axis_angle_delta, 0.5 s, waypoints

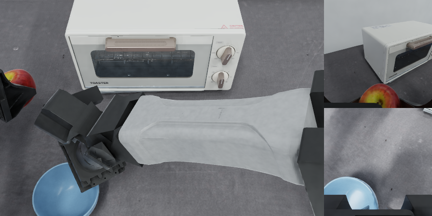R 212 133 46, 33 36 -87, 52 -84 -15, 31. L 361 277 153, 81 -53 -25, -54 -84 1, 65. Camera -26 17 594, 59 -3 -81, -4 -100 0

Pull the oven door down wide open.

right position: 0.0 -3.2 6.6; rotation: 0.81 -0.10 -0.58 11.9; gripper: 6.0
left rotation: 0.60 0.78 0.17 0.4; gripper: 5.6
